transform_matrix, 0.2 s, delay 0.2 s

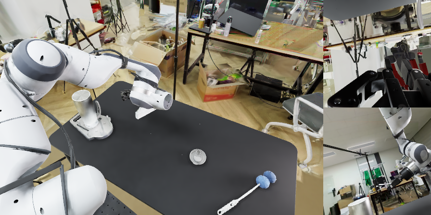R 561 359 240, 11 92 -37, -97 18 15, 18. Camera 41 -272 901, 58 42 -70, 59 -81 0
matrix: -0.204 -0.973 0.111 0.561 -0.348 0.178 0.921 0.359 -0.915 0.150 -0.375 0.240; gripper: 0.018

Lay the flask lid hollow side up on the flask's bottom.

matrix: -0.671 -0.683 0.289 0.595 -0.421 0.672 0.609 0.169 -0.610 0.286 -0.739 0.132
